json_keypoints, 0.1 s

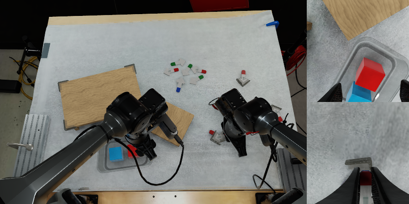R 207 -168 46, 0 0 -100, -98 -20 0, 12. L 183 105 109, 0 0 -100, -82 -57 0, 59. Camera 18 48 837, 36 2 -93, -1 -100 -2
{"right": {"points": [207.2, -167.9, 166.0, 222.9, -164.5, 46.1, 191.9, -170.9, 46.0]}, "left": {"points": [182.4, 105.4, 228.9, 150.1, 82.5, 108.9, 215.0, 127.9, 108.9]}}

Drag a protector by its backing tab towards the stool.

{"right": {"points": [175.9, -140.4, 164.4, 185.2, -137.1, 44.4, 165.6, -141.2, 44.4]}, "left": {"points": [183.3, 103.7, 227.7, 151.6, 80.8, 107.4, 216.8, 126.9, 108.0]}}
